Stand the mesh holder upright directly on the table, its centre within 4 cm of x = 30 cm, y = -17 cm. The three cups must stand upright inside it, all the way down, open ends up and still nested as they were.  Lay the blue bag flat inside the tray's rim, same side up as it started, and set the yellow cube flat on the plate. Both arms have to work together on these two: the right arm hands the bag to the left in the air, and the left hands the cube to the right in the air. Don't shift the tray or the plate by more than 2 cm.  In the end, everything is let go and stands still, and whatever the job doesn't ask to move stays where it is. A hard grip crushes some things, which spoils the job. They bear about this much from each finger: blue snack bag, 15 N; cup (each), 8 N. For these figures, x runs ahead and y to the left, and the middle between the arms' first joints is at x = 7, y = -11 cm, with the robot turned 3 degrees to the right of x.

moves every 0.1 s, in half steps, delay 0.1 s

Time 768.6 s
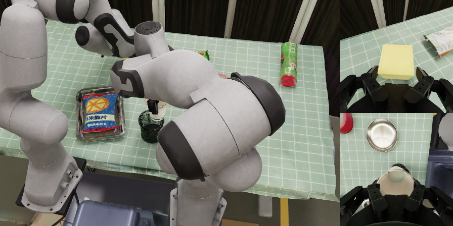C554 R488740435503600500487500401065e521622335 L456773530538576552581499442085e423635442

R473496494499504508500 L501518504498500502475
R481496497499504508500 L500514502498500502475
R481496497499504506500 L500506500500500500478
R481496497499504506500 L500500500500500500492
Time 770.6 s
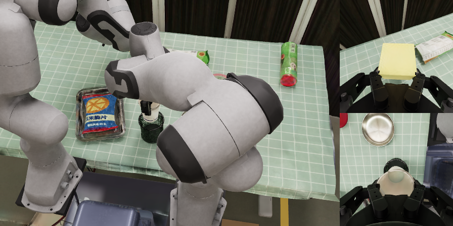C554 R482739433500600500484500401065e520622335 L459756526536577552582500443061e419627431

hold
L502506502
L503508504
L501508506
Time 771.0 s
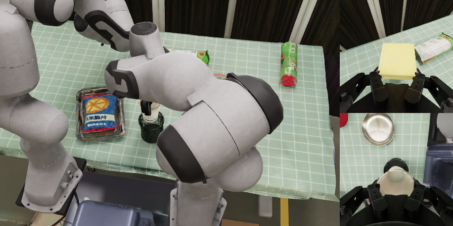C554 R482739433500600499485499401065e520622335 L459754525538576552581500442061e418625429

L501506506
L501506506
L501508506
L501508506
L501508506
L501506506
L501506506
L501504506
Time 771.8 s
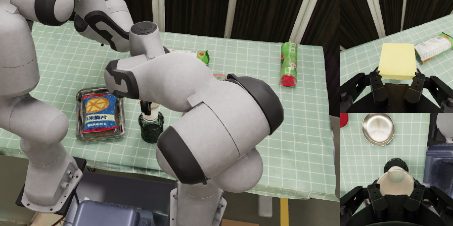C554 R482739433500600500485500401065e521622334 L459754525538577552581500442061e418626430

L501502506
L501500506
L501498504
hold
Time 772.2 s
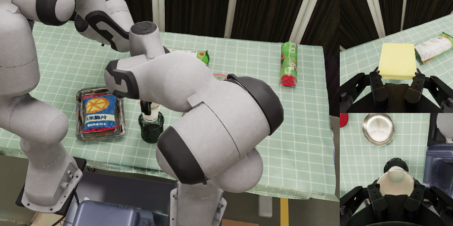C554 R482739433500600500485500401065e521622334 L459755526538577552581500442061e419626430

hold
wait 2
R500530500 L507474481500518502500
R500558502 L519450463500536502500
R501588504 L532426432500554500500
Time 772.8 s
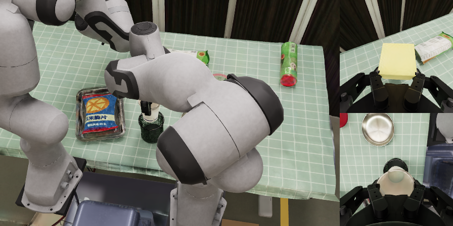C554 R482740433500600500484500401065e520622335 L460754527539577550579501438061e418626429

R497610507 L538408399499566496500
R493608505 L539402371499574496500
R489598506 L535406355499576496500
R487574508 L535422345500578498500
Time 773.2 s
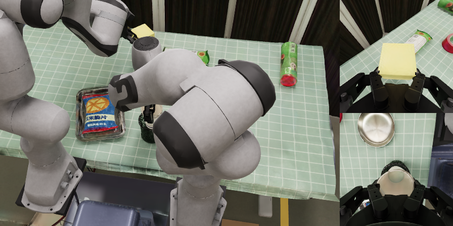C554 R484749433501600502485502401065e518619341 L468746521552577537558500419061e414622423

R485554510 L539438342502578500500
R488534512 L538456351502572500500
R486520512 L536470361502566502500
R486514512 L519482400502546502500
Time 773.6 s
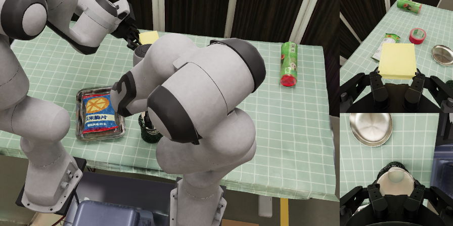C554 R484757432501600500485500401065e516617352 L475736503563576514523499403061e409617409

R486510512 L504488435504528501500
R486512512 L494492460504514501500
R486512512 L489494469504510501500
R487512510498500502511 L488494472504508501500
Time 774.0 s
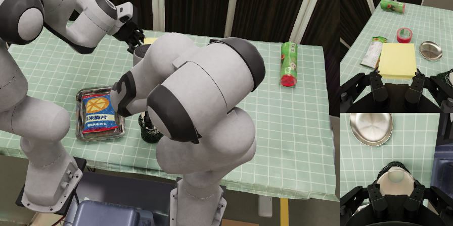C554 R483758432500600501485501401065e515616353 L479735494564577503506498400061e408616405

R491512505498500500511 L488492472504508499500
R494510503498500500511 L488492475502506500500
R498506500 L491490483
L495492491
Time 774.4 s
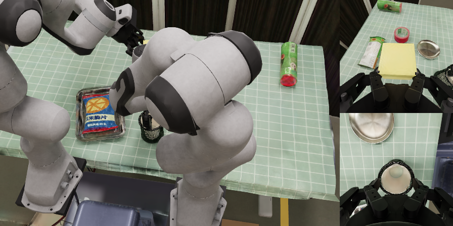C554 R482759434499600500485500401076e514616357 L478735491564577501503499400061e408616404

L498496498
R504468499
R504440501 L503504504
R515400516501498506500 L503504504
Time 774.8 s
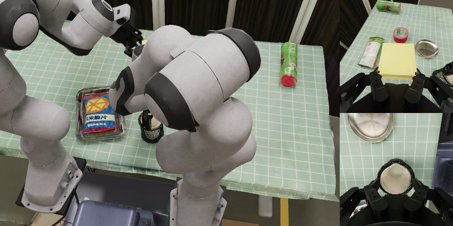C554 R481759434499600499485499401076e515616357 L478734490564577501502500400061e407615401

R527364532504496512500 L503504504
R549356568506492525509e538524389 L503504504
R566364589508488537509e537514434 L503504504
R573386608505488548509 L503504506
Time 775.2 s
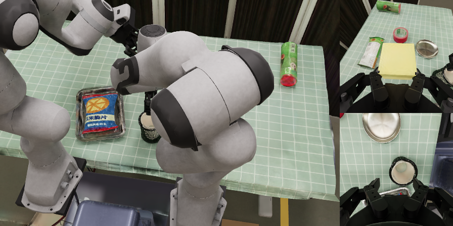C554 R483747439494600499486498401076e518617348 L478734490564577501502500400061e407615401

R568406619502488554500 L503504506
R546426633501486559500 L503504506
R524442646499484559500 L503504506
R497464658496482557500 L503504504
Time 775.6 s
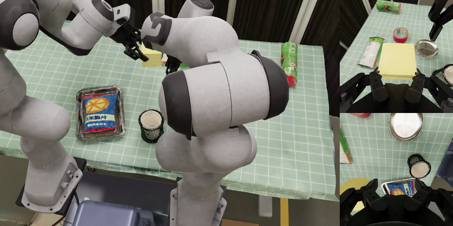C554 R495730458470595504491501400084e523617349 L478734490564577501502500400061e407615401

R481480669496480557500 L503504504
R466494653495482549500 L503502506
R459500632496482541500 L503502506
R462498585498486527500 L503500506
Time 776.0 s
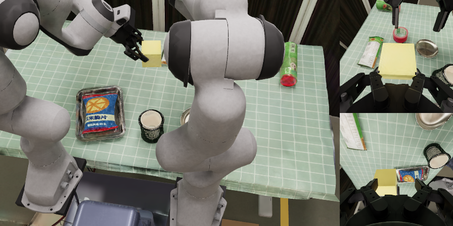C554 R498726483443582502497501400084e524615376 L478734490564577501502500400061e407616401

R464490544499490518500 L503498504
R468478513500492512500
R471468494501494510500
R474464490503494510500
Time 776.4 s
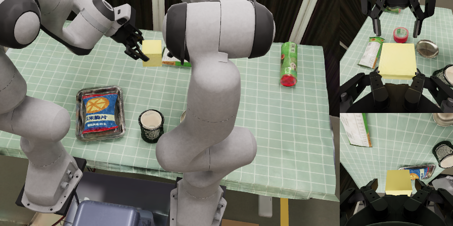C554 R496729492439579499500499400084e523618391 L478734490564577501502500400061e407616402

R476466487501494510500
R480470487501496508500
R486476490
R495486493
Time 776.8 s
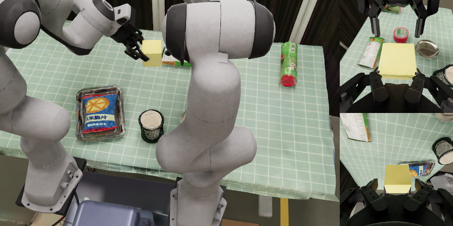C554 R494726492436577497503499400084e523618390 L478734490564577501502500400061e407616402

R499494494
R501502494
R501508494
R501508494
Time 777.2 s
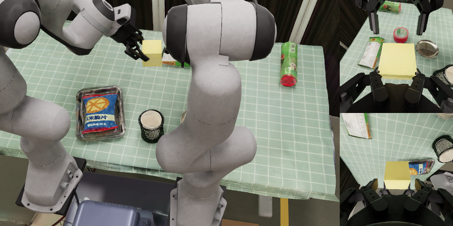C554 R493724491435576498503500400084e523617388 L478734490564577501502500400061e407616402

R502506498
hold
hold
R501498504
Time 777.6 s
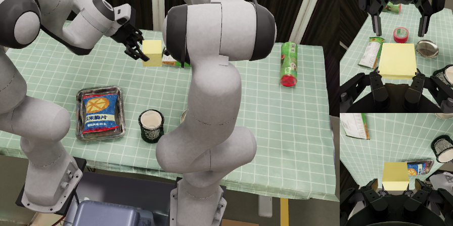C554 R493725490435576497503499400084e523617388 L478734490564577501502500400061e407616402

R501500504
R501500504
R501500504
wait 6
R492508501
R486516500
R474532500
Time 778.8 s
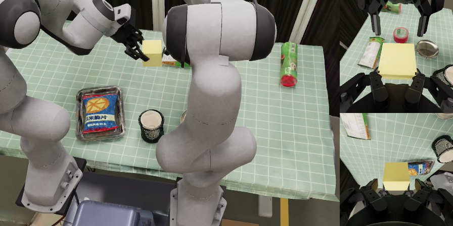C554 R493725491435576498502499400084e523617388 L478734490564577501502499400061e407616402

R465550497
R459562498
R457570498
R470558502
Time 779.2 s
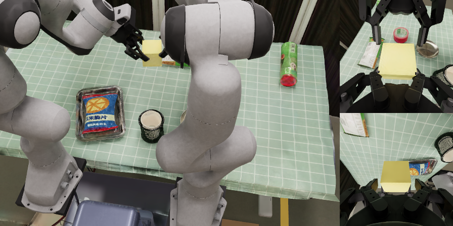C554 R488729490435576499502501400084e522618389 L478734490564577501502499400061e407616402

R484542504
R495526507
R501516508
R501512508
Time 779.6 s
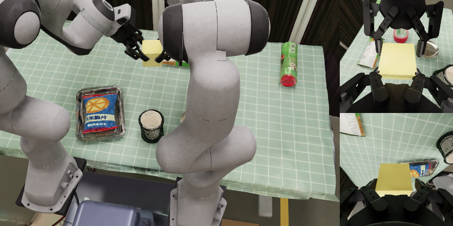C554 R485733489435576498502500400084e521618392 L478734490564577501502499400061e407616402

R499512508
R499512508500498500475
R501512508500498500475
R501508508500498500476
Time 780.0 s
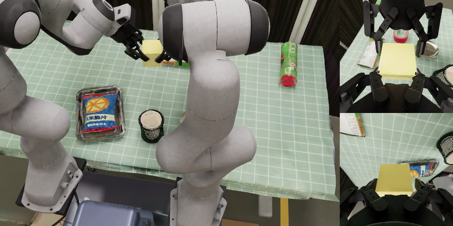C554 R485734490435576499502500400077e521619392 L478734490564577501502499400061e407616402

R498506502498498500490
R500506500 L504494501502500500524
R500506500 L504494501502500500524
R500506500 L504494501502500498522
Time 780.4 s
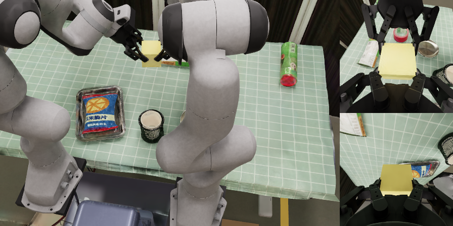C554 R485734490435576499503501400060e521619393 L477735490564577501502499400063e407616402

L504496501502500498510
R498494500 L486480500
R498488498 L469464499
R517488477502502500500 L443434498
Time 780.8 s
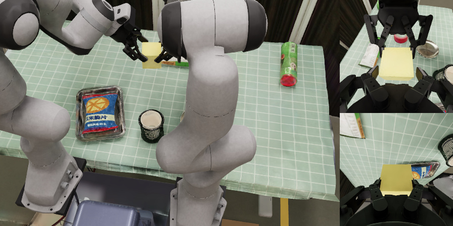C554 R485737491436577497503499400060e521620395 L478733490564577502502500400085e407615400

R534494458502506500500 L417412498
R567502421500512500500 L400394495
R593504389502516500500 L393384490
R611508366502522500500 L405398486
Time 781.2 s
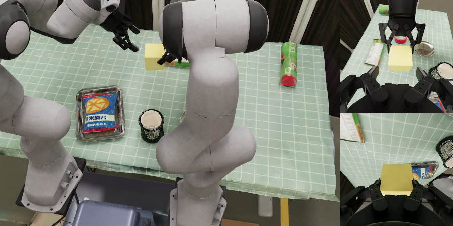C554 R490738488436576498501498400060e522619393 L469720491565576501501500400085e403615391

R620508355504524499500 L421414486
R617518351504524497500 L448452488
R613528352506524497500 L470484490
R605552361503524495500 L483506494
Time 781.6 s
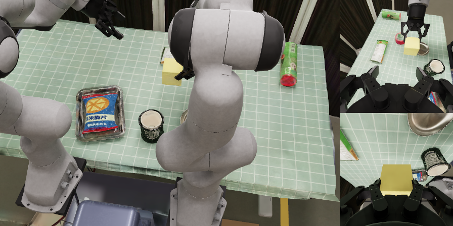C554 R507741471435575505489498401060e527616381 L459705490565576502502501400085e400616379

R598570368503524495500 L490516498
R586594382501524496500 L490516500
R575610396501524496500 L490512501
R557608419502522498500 L490510501
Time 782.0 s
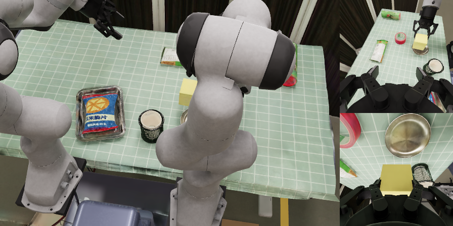C554 R522752454436576514477499403060e530615375 L458706489565576502502501400085e400616377

R545606437499516496500 L492508503
R528578459497510496500 L495506505
R519550477495504497500 L497504505
R510526488 L499502504
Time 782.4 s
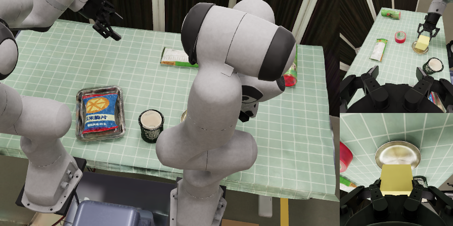C554 R528763446438575521469501405060e531616381 L457706489564576502503500400085e399616377

R508510497 L501502504
R504504499 L503502504
R504504497 L503502504
R503504495 L503500504
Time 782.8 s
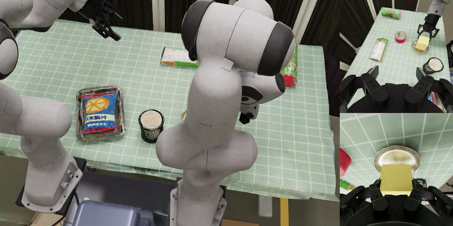C554 R529766446438576520469499405060e532617385 L457707489564576502503500400085e399616378

R501504494 L503500504
R501504494 L503498504
R499504494 L503496504
R497504494 L503496504
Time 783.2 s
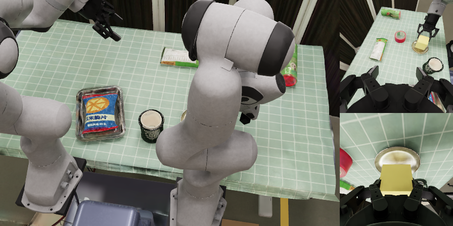C554 R530766446439576521468500405060e532617385 L457707489564577502503500400085e400616378

R497504494 L503496504
R497502496 L502498502
hold
hold
